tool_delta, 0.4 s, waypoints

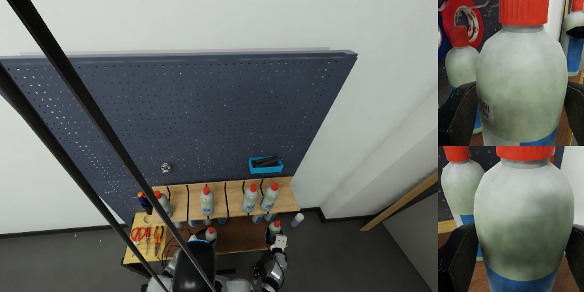R 312 977 319, 12 18 98, 99 3 -13, 57. L -35 952 283, 83 -2 56, 56 0 -83, 58. Camera 1145, 1 72 70, 100 -1 0

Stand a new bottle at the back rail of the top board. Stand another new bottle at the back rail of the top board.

R617431440579503493459 L656512463473509495459
